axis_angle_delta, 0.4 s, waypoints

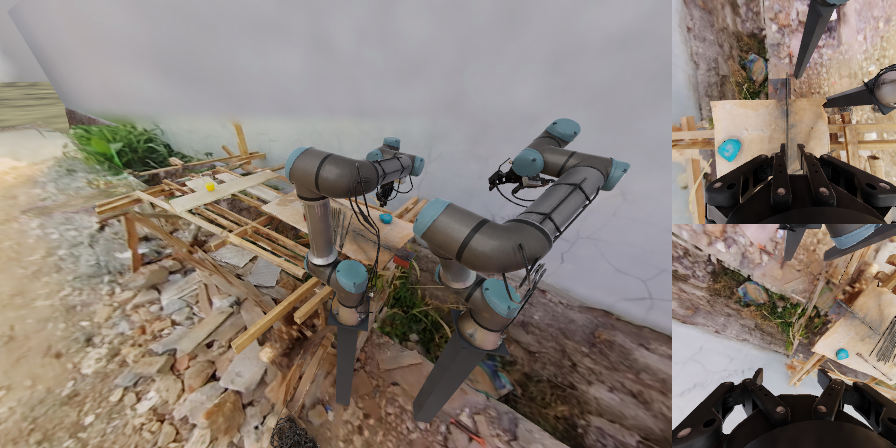R 380 -314 425, 49 1 -87, 1 100 2, 87. L 459 149 264, 0 -1 -100, -85 53 0, 22. Camera -567 213 834, 81 14 -57, 18 -98 1

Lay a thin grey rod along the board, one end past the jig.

done
